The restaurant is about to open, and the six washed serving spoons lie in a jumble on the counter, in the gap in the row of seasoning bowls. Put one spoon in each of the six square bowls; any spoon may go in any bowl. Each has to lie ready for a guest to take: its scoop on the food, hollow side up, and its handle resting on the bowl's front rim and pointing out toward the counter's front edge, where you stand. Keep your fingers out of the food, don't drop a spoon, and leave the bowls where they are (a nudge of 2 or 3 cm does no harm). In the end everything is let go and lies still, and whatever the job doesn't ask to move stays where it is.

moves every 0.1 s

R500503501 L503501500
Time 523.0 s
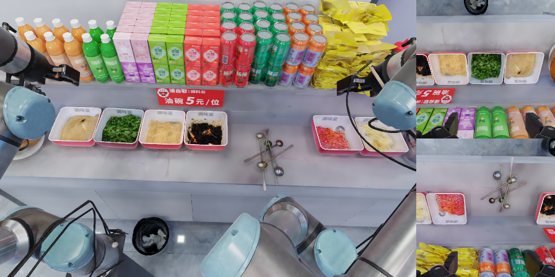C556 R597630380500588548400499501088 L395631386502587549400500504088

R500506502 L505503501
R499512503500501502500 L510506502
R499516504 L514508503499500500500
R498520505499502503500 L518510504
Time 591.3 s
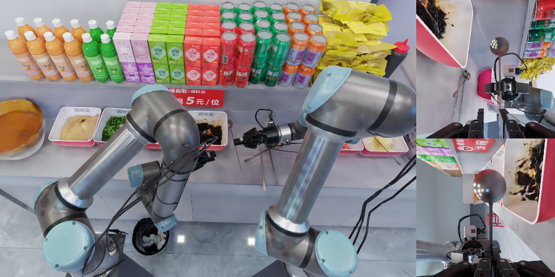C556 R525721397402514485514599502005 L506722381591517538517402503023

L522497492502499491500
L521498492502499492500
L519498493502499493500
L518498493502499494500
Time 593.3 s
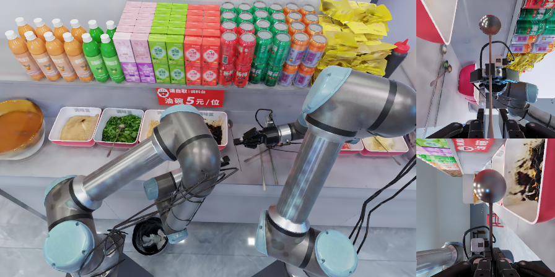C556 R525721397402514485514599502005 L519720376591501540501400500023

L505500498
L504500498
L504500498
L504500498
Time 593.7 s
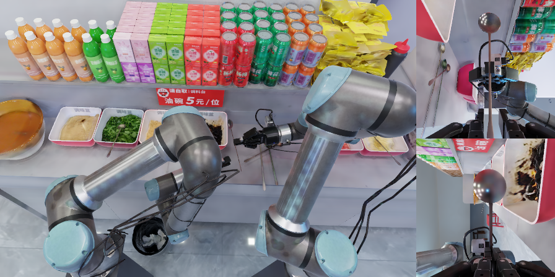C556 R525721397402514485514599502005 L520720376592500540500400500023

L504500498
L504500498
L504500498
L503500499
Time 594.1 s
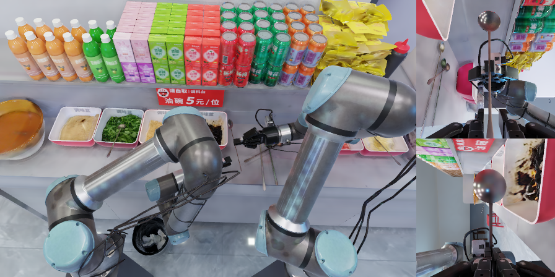C556 R525721397402514485514599502005 L521720375592500540500400500023

L502500499
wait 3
L504499501
L506499503
L509499504
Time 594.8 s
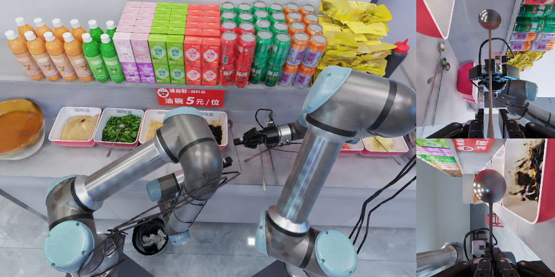C556 R525721397402514485514599502005 L522721375592500540500400500023

L510499505
L510499505
L510499505
L509499505500499500500
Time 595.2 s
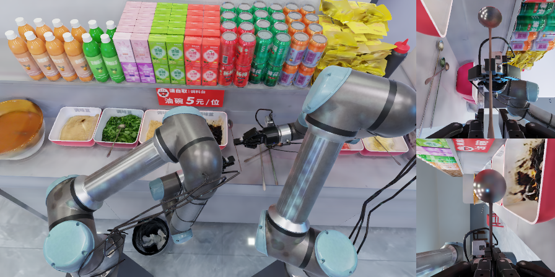C556 R525721397402514485514599502005 L524720376592500540500400500023

L509499505
L508499505
L507499504
L507499504
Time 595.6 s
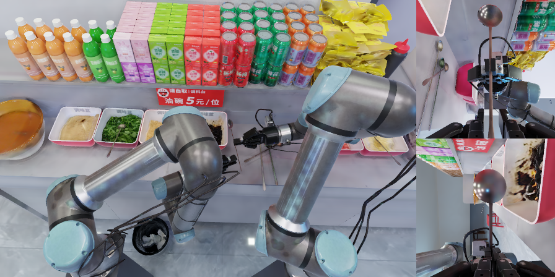C556 R525721397402514485514599502005 L526720377591500541500400500023

L506499503
L505499503
L505500503
L504500503
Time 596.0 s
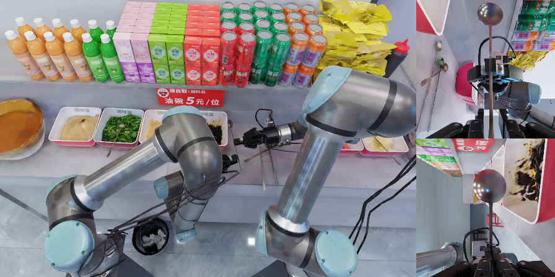C556 R525721397402514485514599502005 L528720378591500541500400500023

L504499502
L503499502
L503499502
L503499502
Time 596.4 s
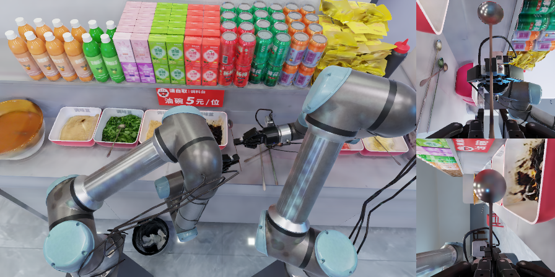C556 R525721397402514485514599502005 L529721378591500541500400500023

L503499502
L503499502
L503499502
L503499502
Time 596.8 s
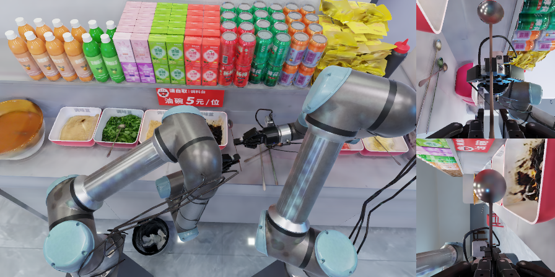C556 R525721397402514485514599502005 L529720379591500541500400500023

L503499502
L503499502
L502499502
L501499501
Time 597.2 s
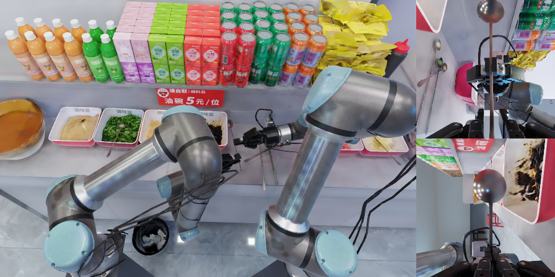C556 R525721397402514485514599502005 L530720379591500541500400500023

hold
hold
L500499501501500500477
L500500501501500500477
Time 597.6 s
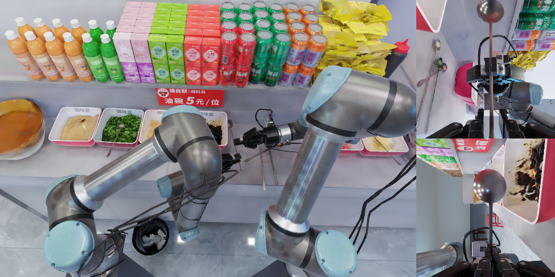C556 R525721397402514485514599502005 L530720379591500541500400500023

L500500501501500500477
hold
L500500500500500500491
L500500500500500500493
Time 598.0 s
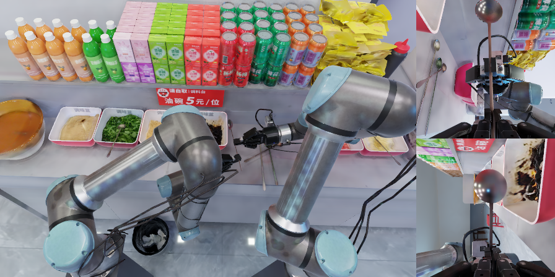C556 R525721397402514485514599502005 L530720379591500541500400499007

L500500500500500500493
L500500500500500500493
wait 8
R500500500500500500515
R500500500500500500515
R500500500500500500515
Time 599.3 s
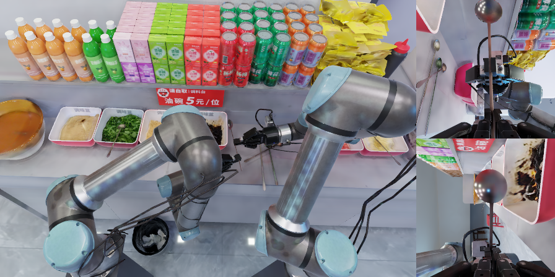C556 R525721397402514485514599502006 L530720379591500541500400499007

R500500500500500500515
R500500500500500501512
hold
hold
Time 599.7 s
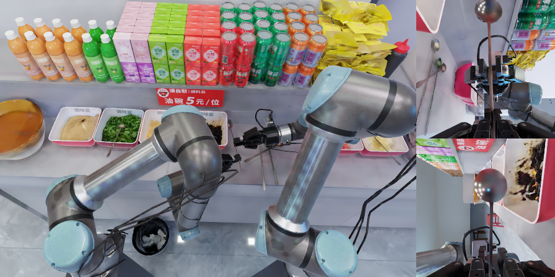C556 R525721397402514485513599503020 L530720379591500541500400499007

hold
hold
hold
hold
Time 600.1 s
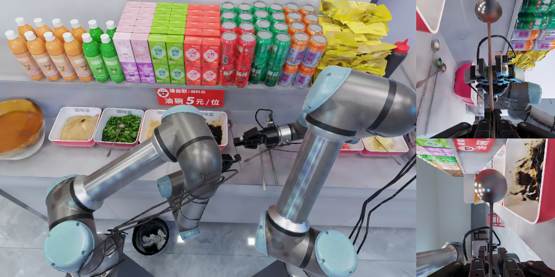C556 R525721397402513485513599503020 L530720379591500541500400499007

hold
R502500501
R505500501
R510499502 L497500498
R514498502 L494500497
R518498503 L488500496499500503493
R521499503 L483499495498501505493
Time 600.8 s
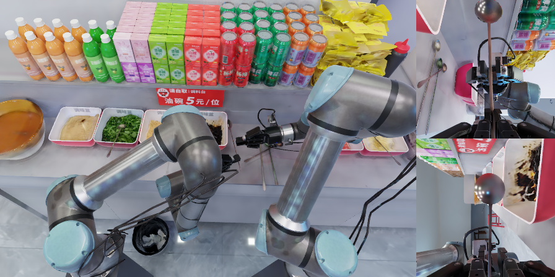C556 R529721398402513485513599503020 L529720379591500541501400499007

R521503504499501496500 L480499497497501508493
R521506504497501493500 L478496498497502510493
R520509504496502490500 L477496499496502512493
R518510504494503484500 L476495501496503513493
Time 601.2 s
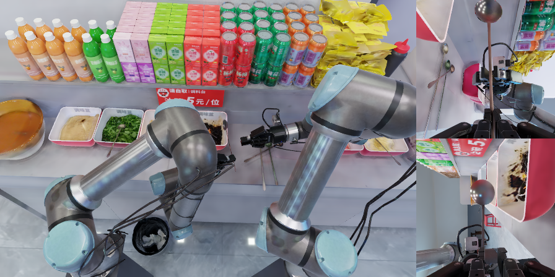C556 R534722399403517486517598500020 L524720379591509540509400502007

R516511504492505479500 L476495502496503513493
R515513504490507475500 L476494503496503513493
R515513504489508472500 L476494503496503513493
R514514504489510471500 L476494504496503513493
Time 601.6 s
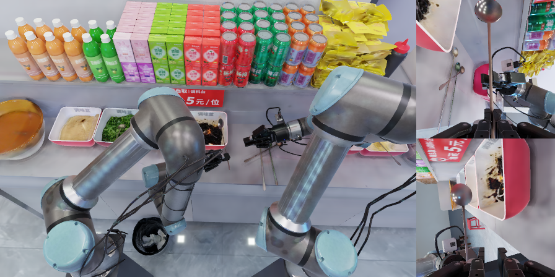C556 R538725400407534488536593491020 L518719380591520537520402505007

R514514504489511470500 L476495504496503513493
R513514504490512470500 L476495505496504513493
R513514504490513470500 L476496505496504513493
R513514504491514470500 L476496505496504513493
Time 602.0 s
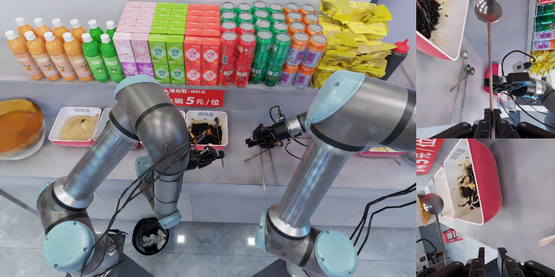C556 R541729400417555492556580478020 L513718381589531534531405507007

R513514504491514471500 L476497505496504513493
R513514504492515471500 L476497505496503513493
R513514504493516471500 L476497505496503513493
R513514504494517471500 L475498505496503513493
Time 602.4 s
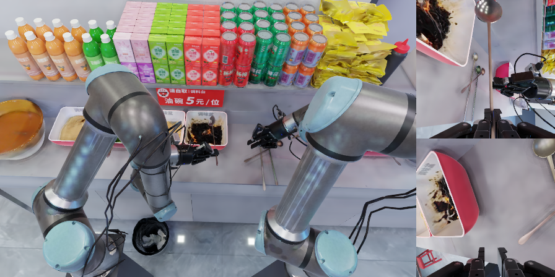C556 R544733401432573496570563465020 L507717383586542530541409509007

R513514504494518471500 L475498505495504513493
R513514504495518472500 L475499505495504513493
R513514505496519472500 L475499504495504513493
R513514505497519472500 L475499504496504513493
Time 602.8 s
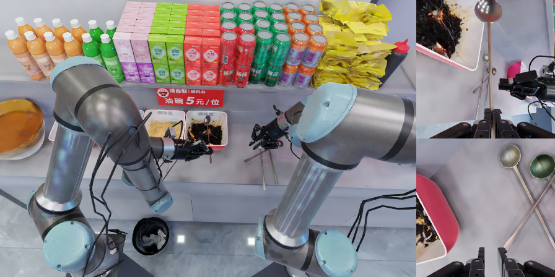C556 R548737402451587500576543451020 L501717384581553526552415511007

R513513505498520472500 L475499504496504513493
R513513504499520473500 L475499505496504513493
R513513504500520473500 L475499505496504513493
R513513504502521473500 L475499505495504512493
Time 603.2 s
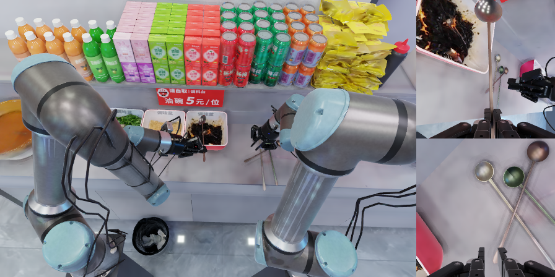C556 R551740403473596504575524438020 L495717385575562521561422511007

R513514504502521473500 L476499505495504512493
R513514504504521474500 L476499505495504512493
R513514504504521474500 L476499505495504512493
R513513503506521474500 L476499505496504513493
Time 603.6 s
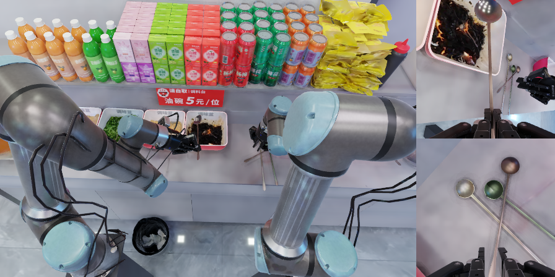C556 R554743404496600508566509426020 L490718387569571517569429512007

R513513503506521474500 L476499505496504513493
R513512504506517479500 L475499506496505513493
R512512505505512485500 L475499506496505513493
R511512504504508490500 L475499506495505512493
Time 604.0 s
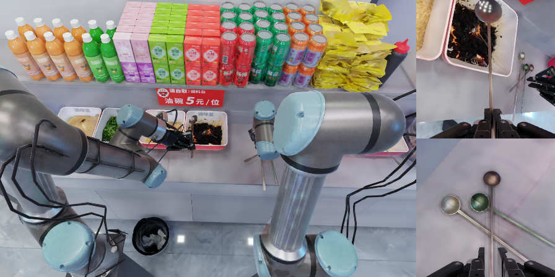C556 R558747405515598511556501417020 L484718388561578512577438512007

R509510503503505494500 L475500506495504512493
R506507502502503496500 L476500506495504512493
R503505501 L476500506495504512493
R501503500 L475501506495505512493
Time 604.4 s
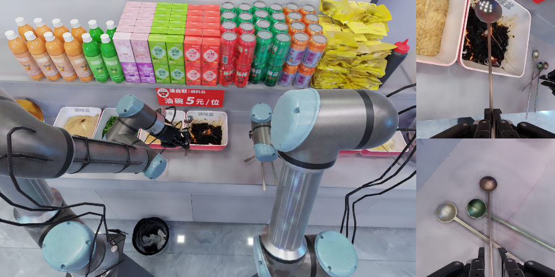C556 R559749406520597513553500415020 L478718390553585506584447512007

L475501506495505513493
L475501505495505513493
L475501505495505513493
L476502505495504512493
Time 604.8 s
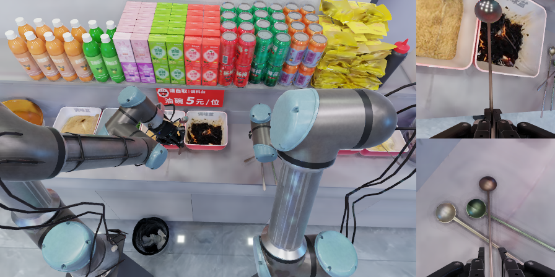C556 R560749406520597513553500415020 L472719391544590501590457510007

L476502506495504512493
L476502506495504512493
L476503506495505512493
L476504506495505512493
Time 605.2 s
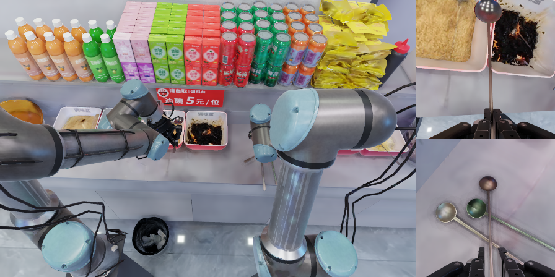C556 R559749406521597513553500415020 L466719393534594496594466508007

L476505506495505512493
L476506506495505512493
L476508505495505512493
L477509505495505512493
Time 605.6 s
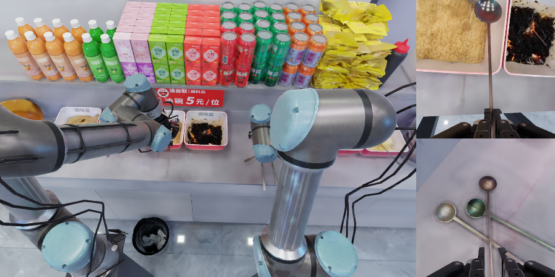C556 R559749406521597513553500415020 L460721394524597491597476506007

L477510505494505513493
L478511505494505512493
L483508504496503509493
L485509504496503508493
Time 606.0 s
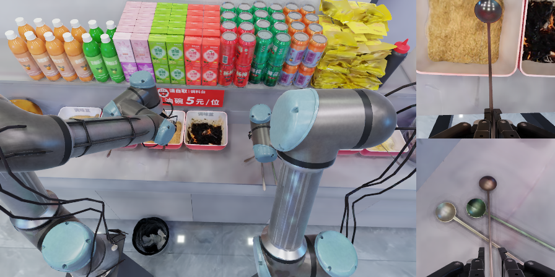C556 R559749406520597513553500415020 L455723395514598486599486503007

L486509504497503508493
L486510504496503508493
L487510503497503507493
L488510503497503507493
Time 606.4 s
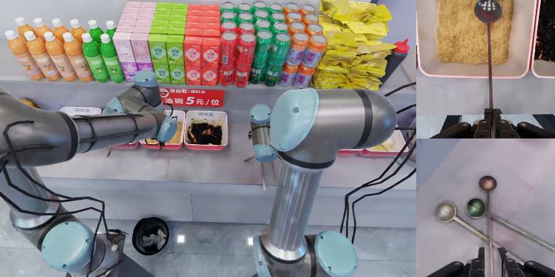C556 R559749406520597513553500415020 L452725396507598483600493501007

L489510503497502506493
L490509503497502506493
L490508503497502505493
L492506502498502504493
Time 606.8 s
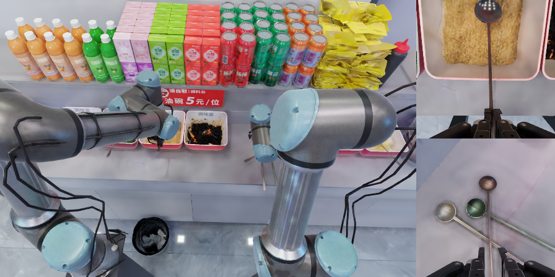C556 R559749406520597513553500415020 L449728397502598481600498499007

L494506502499501503493
L495506501
L496507501
L497507501
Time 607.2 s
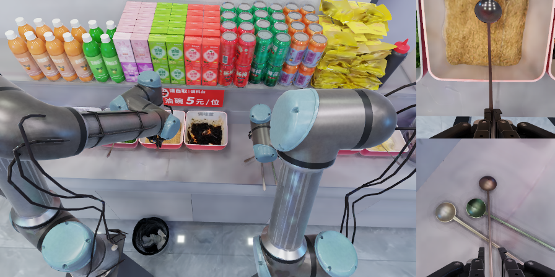C556 R559749406520597513553500415020 L448729397500598480600500498007

L497507501
L497507501
L497506501
L497505500
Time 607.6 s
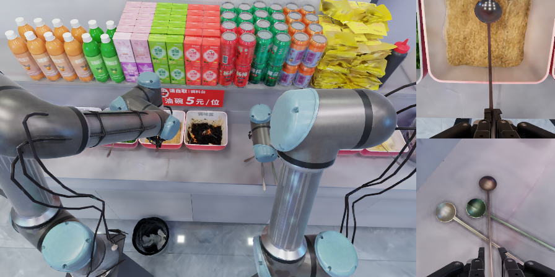C556 R559749406520597513553500415020 L447730397500598480600500499007

L498505500
L498505500
L499505500
L499505500
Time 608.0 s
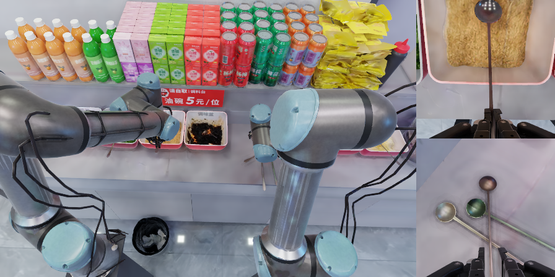C556 R559749406520597513553500415020 L447731397500598480600500499007

L499505500
L500505500
L500505500
L500505500
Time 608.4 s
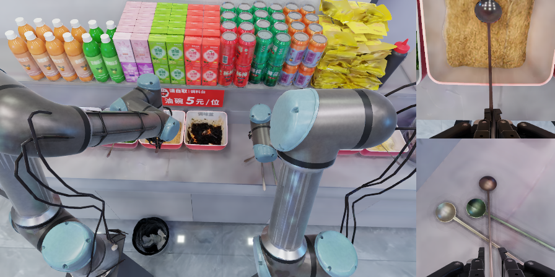C556 R559749406520597513553500415020 L447732397500598480600500499007

L500505500
L500504500
L500503500
L500503500
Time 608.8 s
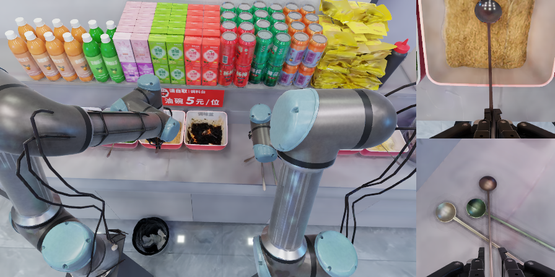C556 R559749406520597513553500415020 L447733398500598480600500499007

L499502500
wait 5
R501501500
hold
R502507501499499501500
R503513501
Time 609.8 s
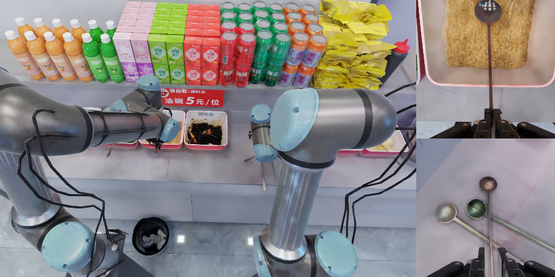C556 R560749406520597513553500415020 L447733398500598480600500498007

R503519501
R503518501
R503520501
R503521501
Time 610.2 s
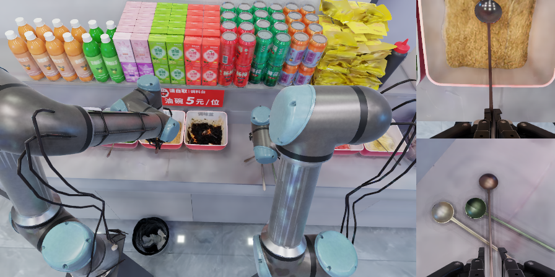C556 R560754406520597512553500415020 L447733397500598480600500498007

R503519501
R502517501 L501500500
R502514501 L501501500500501500493
R502511501 L501503500
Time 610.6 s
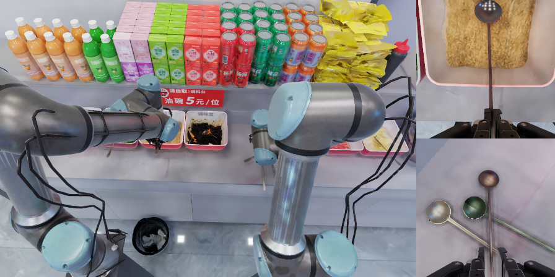C556 R561758407520597512553500415020 L447733397500598480600500498007

R502510501 L502504500500502499493
R501508501 L501505500
R501506500 L501505500
R500505500 L501505499
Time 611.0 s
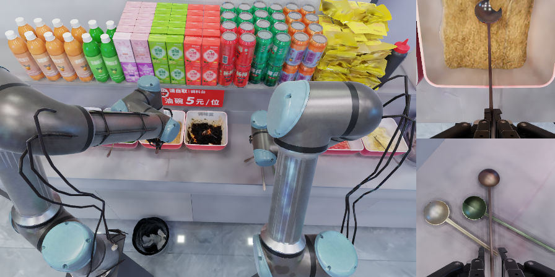C556 R561759407520597512553500415020 L447734398500598480600499497007

R500503500 L500505499
R500502500 L500504499
L500503499
R500501500500499500480 L500502499499500500516
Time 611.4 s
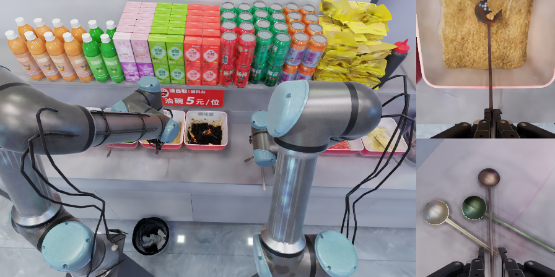C556 R561760407520597512553500415020 L447735397500598480600499497007

R500501500500499500480 L500502499499500500516
R500501500500499500480 L500501500499500500516
L500501500500500500516
R500501499500500500487 L500500501500500500507
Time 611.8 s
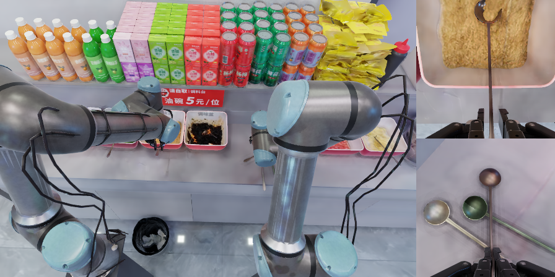C556 R561760407519597513554500416006 L447735397500598479600499497022

R500500499500500500495
R500500499500500500495
R500500499499500500495
hold
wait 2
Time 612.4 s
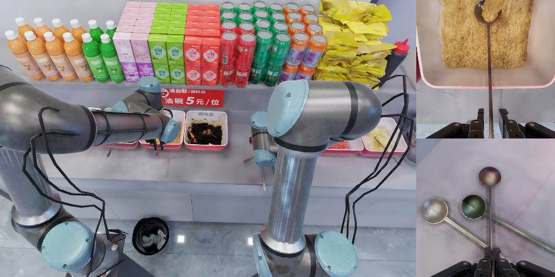C556 R561760406519597512554499416005 L447735397500598479600499497023

hold
R500498501 L500499500
R500497501 L500498500
R500493501 L500494501
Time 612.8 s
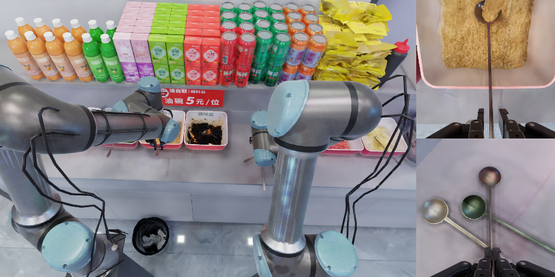C556 R561760407519597511554499416005 L447735397500598479600499497023

R500490501 L500489502
R500485501 L500484503
R500481500 L500481503
R500480500 L500480503
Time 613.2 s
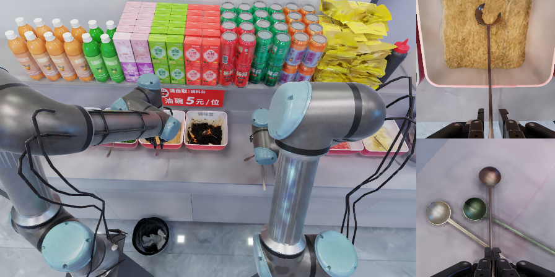C556 R561757407519597512554499416005 L447732398500598479600499497023

R500482500 L500484502
R500486500 L500488501
R500489500 L500492501
R500492500 L500494500
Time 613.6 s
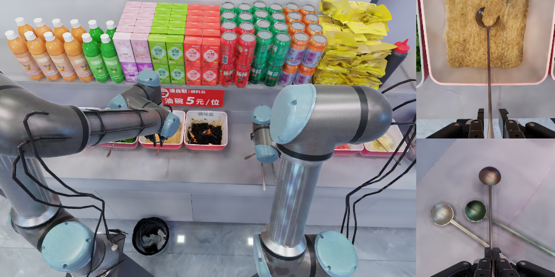C556 R561753407519597512554499416005 L447729398500598479600499497023

R500493500 L500495500
R500494500 L500496500
R500495500 L500497500
R500496500 L500497500
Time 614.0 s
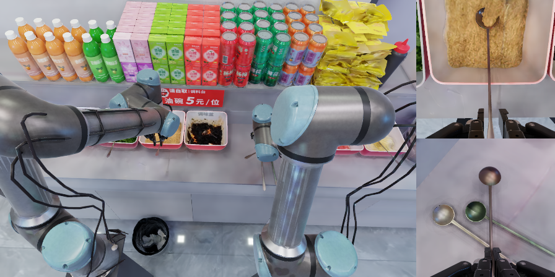C556 R561751407519597512554499416005 L447728398500598479600499497023

R500496500 L500498500
R500496500
R500496500
R500496500
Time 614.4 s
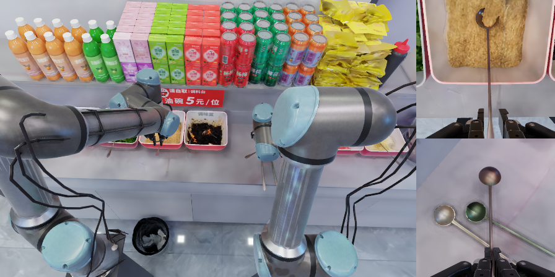C556 R561750407519597512554499416005 L447728398500598480600499497023

R500496500
R500496500
R500496500
R500497500
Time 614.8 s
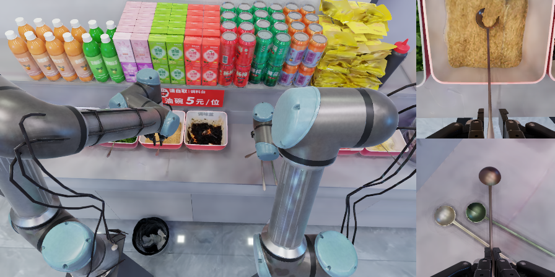C556 R561749407519597512554499416005 L447728398500598480600499497023

R500497500
R500498500
hold
hold
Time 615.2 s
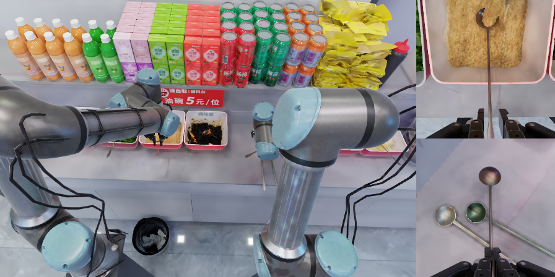C556 R561749407519597512554499416005 L447728399500598480600499497023

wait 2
R498497500 L503500500502499499500
R497495500 L506500500503498497500
R494490500499497504495 L512500499506495495500
R490486500497494508495 L517499499508494493500
R488483500496491512495 L521498498510492492500
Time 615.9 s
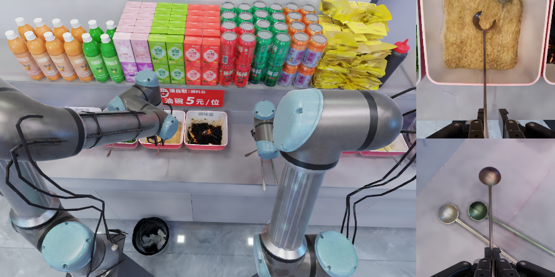C556 R560747407516598511556500417005 L449728399504599484600496500023

R488481500495488516495 L523498498511492491500
R487480500494486518495 L525498498511491491500
R486479500494484520495 L525498498511491490500
R486479500494483521495 L525498498511491490500
